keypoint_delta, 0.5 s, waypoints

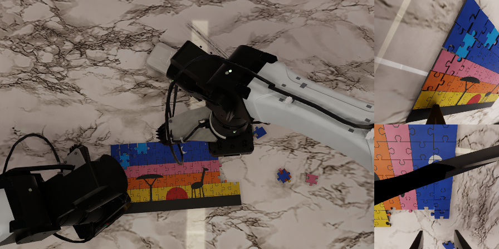R 79 818 250, 1 100 -1, -9 1 100, 33. L -89 843 147, 44 88 19, 72 -47 51, 0. Camera 859, 2 95 32, 100 -2 0

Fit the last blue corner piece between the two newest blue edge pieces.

R500496500495501503497499503 L497504499494504498494503498
